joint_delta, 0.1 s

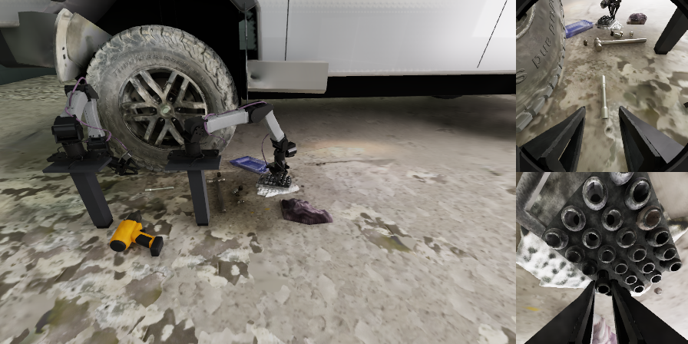R joints -56 178 119 -29 0 -89, 259 -621 52, 2 -3 -100, 54 -84 4, 21. L joints 16 161 56 0 58 107, 256 153 139, 10 -85 -52, -99 -11 0, 45. Camera -878 -454 789, 86 -4 -51, -4 -100 0

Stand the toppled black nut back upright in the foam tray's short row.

R499511514493500499479 L500500500500500500499
